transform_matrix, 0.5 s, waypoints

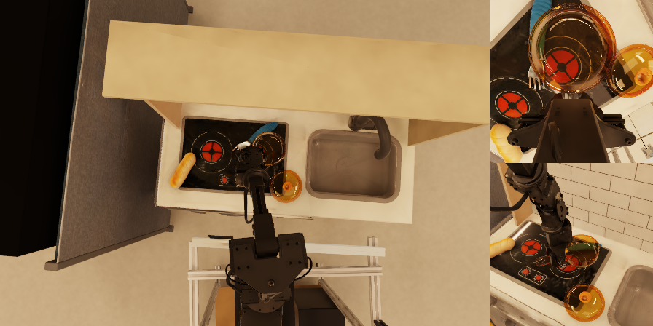R 257 41 54, 0 0 -100, -62 -78 0, 21. Camera 196 49 914, 8 1 -100, 7 -100 -1
matrix: 0.784 -0.621 0.001 0.257 -0.621 -0.784 0.004 0.041 -0.001 -0.004 -1.000 0.054; gripper: 0.021

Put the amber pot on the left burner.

matrix: 0.960 -0.281 0.005 0.249 -0.281 -0.960 0.006 0.095 0.003 -0.007 -1.000 0.052; gripper: 0.010
